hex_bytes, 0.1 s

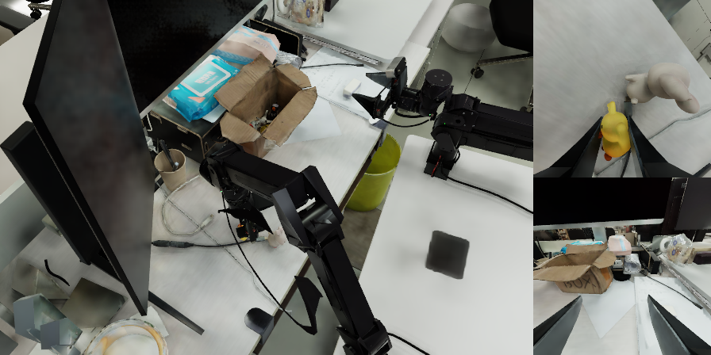R 255 836 913, -87 9 49, 49 4 87, 87. L -33 969 560, 21 98 -6, 23 -11 -97, 33. Camera 990, 0 81 59, 100 0 0

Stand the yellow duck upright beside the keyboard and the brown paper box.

80080080080080080000083881F7208038047E4FFF
